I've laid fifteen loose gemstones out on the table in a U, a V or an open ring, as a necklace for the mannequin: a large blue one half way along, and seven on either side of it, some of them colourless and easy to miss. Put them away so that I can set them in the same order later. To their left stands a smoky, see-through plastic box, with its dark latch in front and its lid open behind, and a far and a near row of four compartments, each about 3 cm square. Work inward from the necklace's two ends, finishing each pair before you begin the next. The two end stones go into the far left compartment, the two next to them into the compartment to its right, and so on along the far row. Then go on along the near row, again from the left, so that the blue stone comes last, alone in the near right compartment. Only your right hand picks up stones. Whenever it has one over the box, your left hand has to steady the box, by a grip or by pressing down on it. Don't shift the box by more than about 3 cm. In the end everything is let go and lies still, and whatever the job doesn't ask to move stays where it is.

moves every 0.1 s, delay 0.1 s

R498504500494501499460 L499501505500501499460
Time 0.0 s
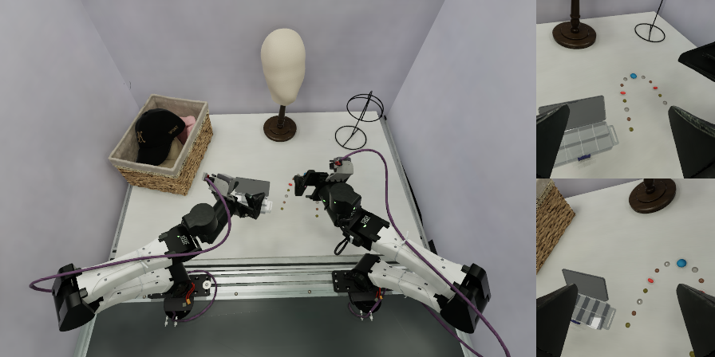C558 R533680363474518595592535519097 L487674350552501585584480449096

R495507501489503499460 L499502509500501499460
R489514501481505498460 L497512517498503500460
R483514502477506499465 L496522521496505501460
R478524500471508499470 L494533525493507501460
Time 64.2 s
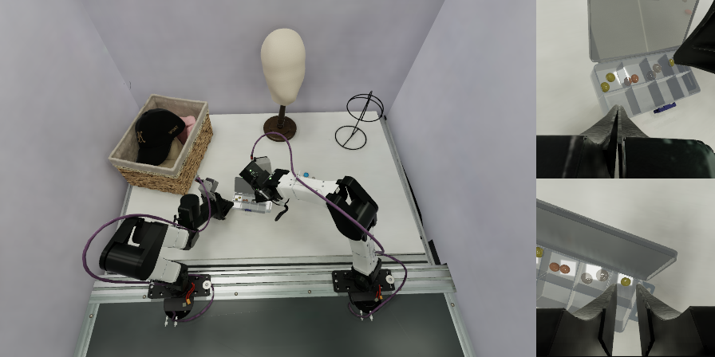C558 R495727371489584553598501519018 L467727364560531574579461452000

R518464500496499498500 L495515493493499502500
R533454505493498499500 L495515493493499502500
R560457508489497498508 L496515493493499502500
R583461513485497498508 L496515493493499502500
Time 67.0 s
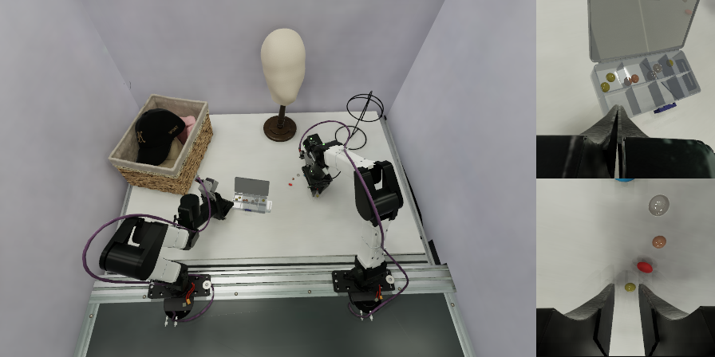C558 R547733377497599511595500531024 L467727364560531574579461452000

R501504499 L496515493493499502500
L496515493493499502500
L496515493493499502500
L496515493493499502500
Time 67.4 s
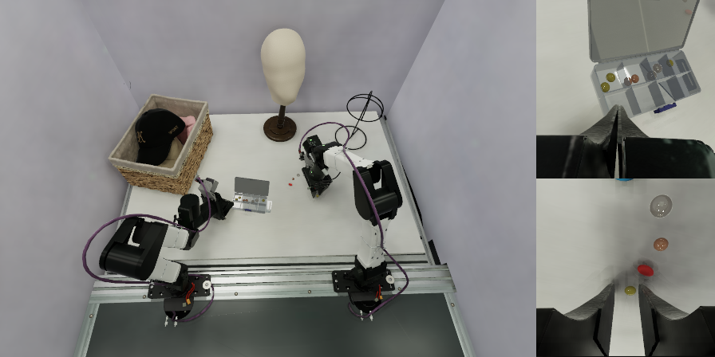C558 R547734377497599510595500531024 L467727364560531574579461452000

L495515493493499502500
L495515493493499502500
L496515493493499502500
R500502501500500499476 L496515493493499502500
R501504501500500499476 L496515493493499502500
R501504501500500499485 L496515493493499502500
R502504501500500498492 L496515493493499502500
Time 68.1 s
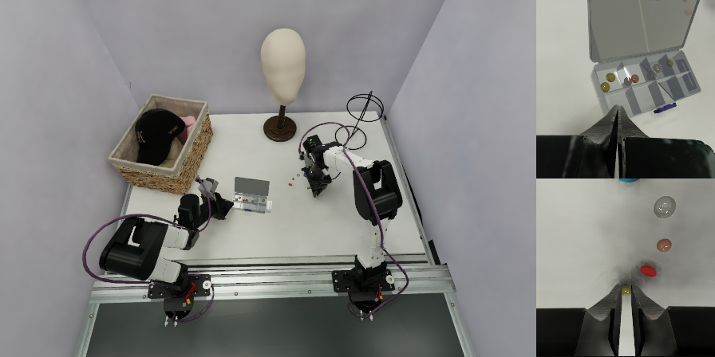C558 R546734377495599510595502531010 L467727364560531574579461452000

R502490500500500498492 L496515493493499502500
R503475500500500498492 L496515493493499502500
R495459500503501499492 L496515493493499502500
R487444500507502501492 L495515493493499502500
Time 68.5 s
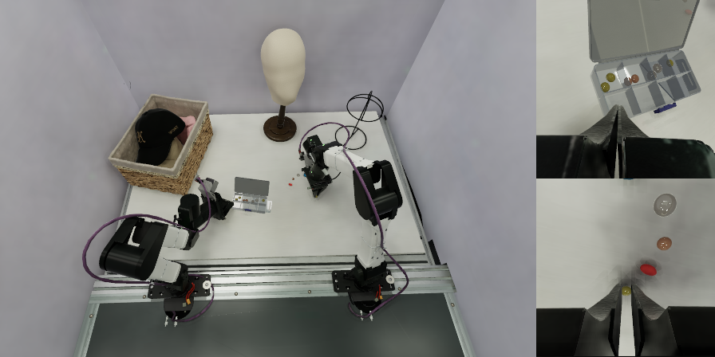C558 R546733376496600509595501531010 L467727364560531574579461452000

R463439500513503503492 L495515493493499502500
R442439496517504504492 L496515493493499502500
R424450494520505506492 L496515493493499502500
R418464493521507507492 L496515493493499502500
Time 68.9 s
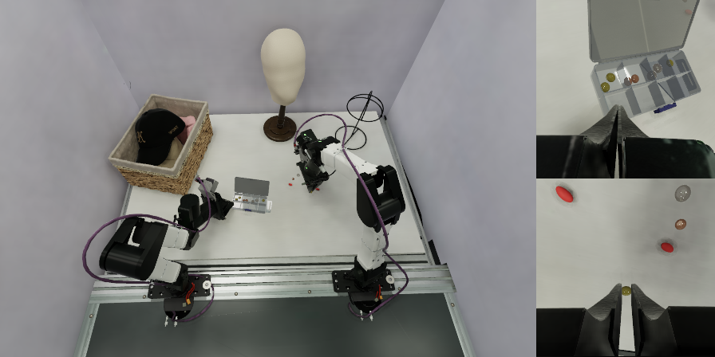C558 R536722375494598517595501531010 L467727364560531574579461452000

R419475496522510507492 L496515493493499502500
R420479501524512509492 L496515493493499502500
R420484505525512509492 L496515493493499502500
R420490508525512510492 L495515493493499502500
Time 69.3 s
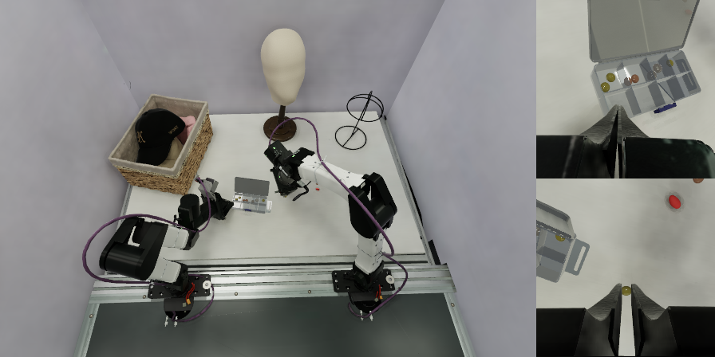C558 R512719369489594532595501530010 L467727364560531574579461452000

R437500512522512509492 L495515493493499502500
R453506514520511509492 L496515493493499502500
R473499516515510507492 L496515493493499502500
R487494516512508505492 L496515493493499502500
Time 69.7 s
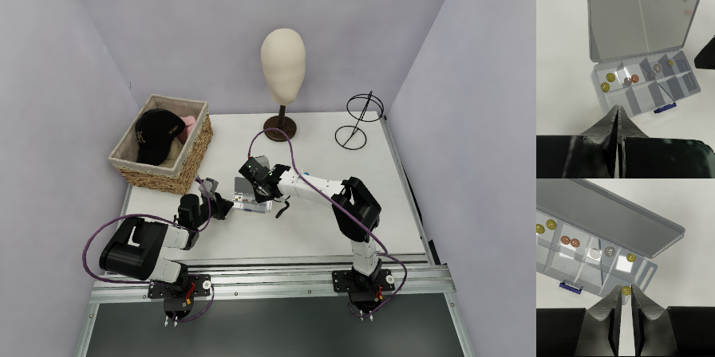C558 R493722367485587547597502526010 L467727364560531574579461452000

R494492513508506503492 L496515493493499502500
R496492510506504502492 L496515493493499502500
R498493507505504501492 L495515493493499502500
R498494506504503501492 L495515493493499502500
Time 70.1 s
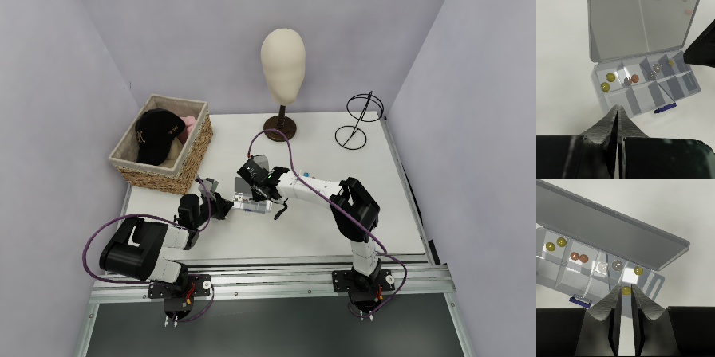C558 R492722369485584552597504522010 L467727364560531574579461452000

R499501504503502499492 L496515493493499502500
R500509503501501497492 L496515493493499502500
R501514501499501496492 L496515493493499502500
R501518498498500496492 L496515493493499502500
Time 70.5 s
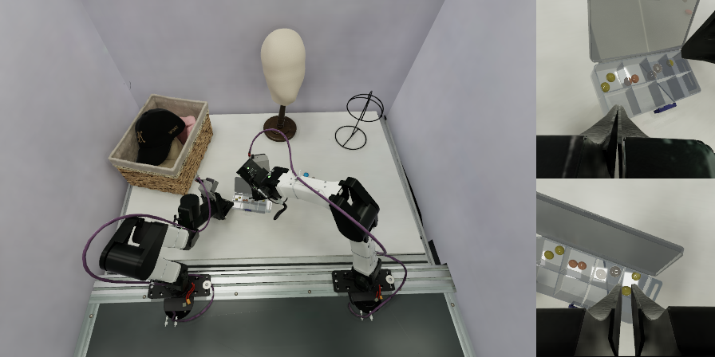C558 R492723371487583554598502519010 L467727364560531574579461452000

R500511498498500498492 L496515493493499502500
R499503499 L495515493493499502500
R498499499 L496515493493499502500
R498499499 L496515493493499502500
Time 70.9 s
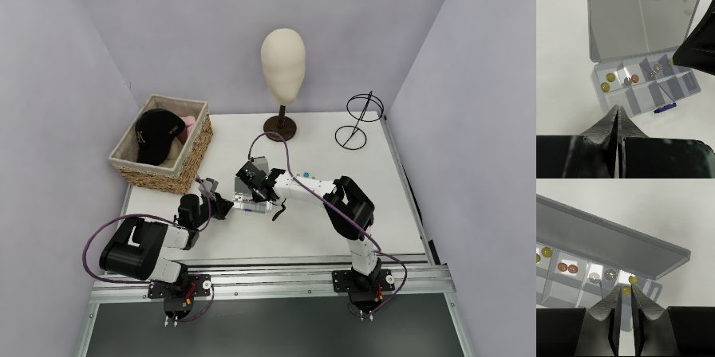C558 R492727370490584553598500519010 L467727364560531574579461452000

R498499499 L496515493493499502500
R498499499 L495515493493499502500
R498499499 L496515493493499502500
R498499499 L496515493493499502500
R498499499 L496515493493499502500
R498499499 L495515493493499502500
R498499499 L495515493493499502500
L496515493493499502500
L496515493493499502500
L496515493493499502500
L496515493493499502500
L496515493493499502500
R500501500500500500514 L496515493493499502500
R500503500499499500508 L496515493493499502500
R501490499499499499506 L495515493493499502500
R501476499 L495515493493499502500
R511463498496500499500 L496515493493499502500
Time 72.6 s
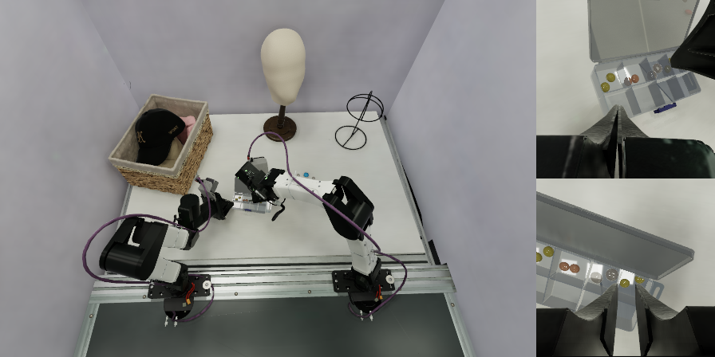C558 R492726370490585552598500519017 L467727364560531574579461452000

R522456496493500499500 L496515493493499502500
R549467499487500497508 L496515493493499502500
R570476505483500496508 L496515493493499502500
R576484526480500496507 L496515493493499502500
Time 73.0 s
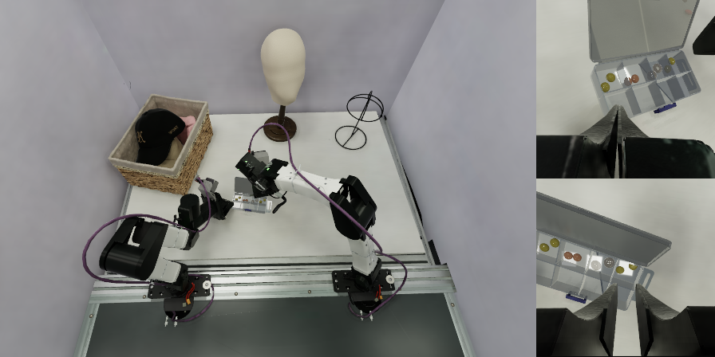C558 R496718371491588547598500518021 L467727364560531574579461452000

R570492541478498496500 L495515493493499502500
R550512543478496496500 L496515493493499502500
R536536537476493496500 L496515493493499502500
R524553512475492495500 L496515493493499502500
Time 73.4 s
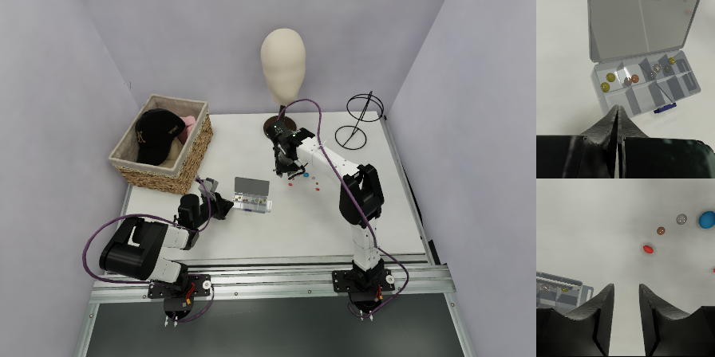C558 R517714389496594534599501511025 L467727364560531574579461452000

R513552494476492496500 L496515493493499502500
R506528487484493498500 L495515493492499502500
R502506489492495501500 L496515493493499502500
R502494494497496502500 L496515493493499502500
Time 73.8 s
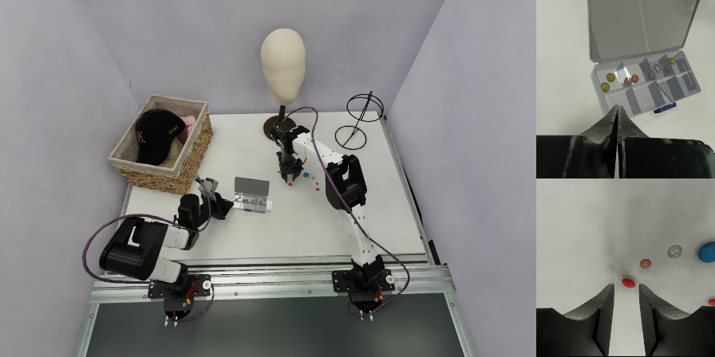C558 R521730391500599513599498515025 L467727364560531574579461452000

R502492496498497502500 L496515493493499502500
R502493496499498502500 L496515493493499502500
R502493497 L496515493493499502500
R501499497 L496515493493499502500
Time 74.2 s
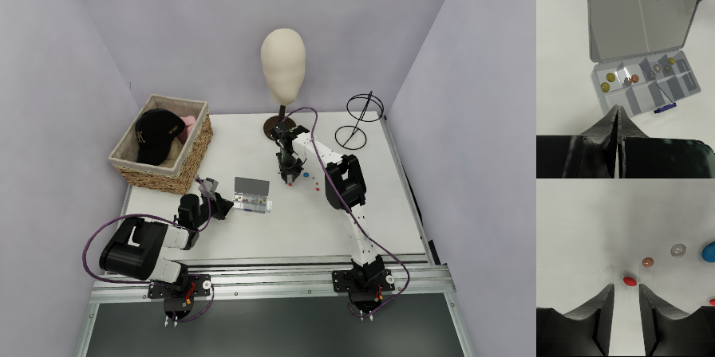C558 R521731391499599512599499516025 L467727364560531574579461452000

R501505497 L495515493493499502500
R502509498 L495515493493499502500
R502511498 L496515493493499502500
R501509500 L496515493493499502500
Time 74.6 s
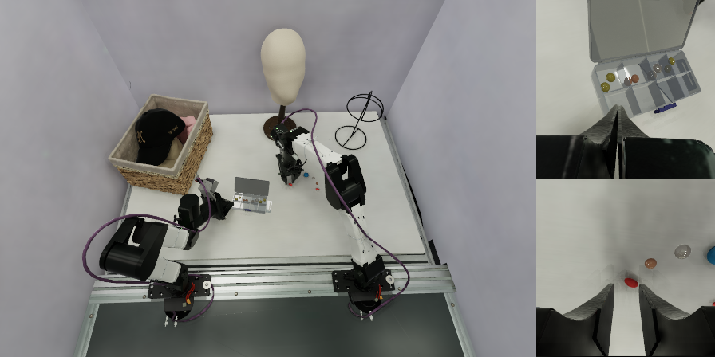C558 R521732390499599511598499518025 L467727364560531574579461452000

R501507501 L496515493493499502500
R501504501 L496515493493499502500
R502504500 L496515493493499502500
R502503500 L496515493493499502500
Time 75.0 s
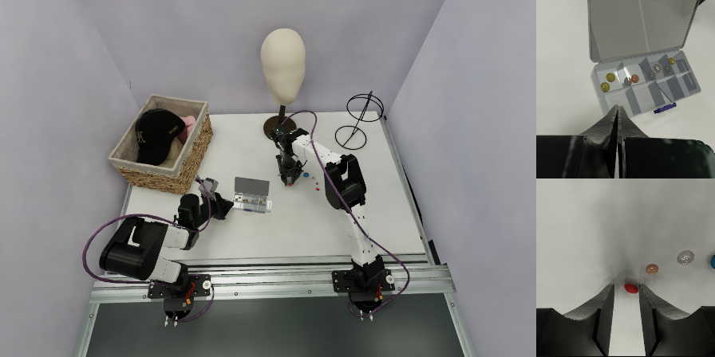C558 R521733390498599511598500518025 L467727364560531574579461452000

R502502499 L496515493493499502500
R502502499 L496515493493499502500
R502502499 L495515493493499502500
R502501499 L495515493493499502500
